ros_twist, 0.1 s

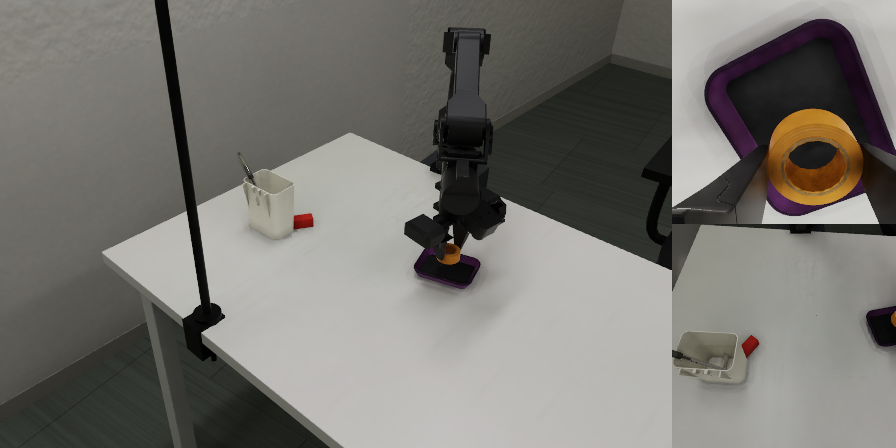R 335 188 56, -2 -1 -100, 97 -25 -2, 36. Camera 1213 609 767, -65 -50 -57, -61 79 0

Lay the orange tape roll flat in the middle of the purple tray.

twist: {linear: {x: -0.012, y: -0.011, z: -0.108}, angular: {x: 0.00, y: 0.00, z: 0.00}}
gripper: {position: 0.000}
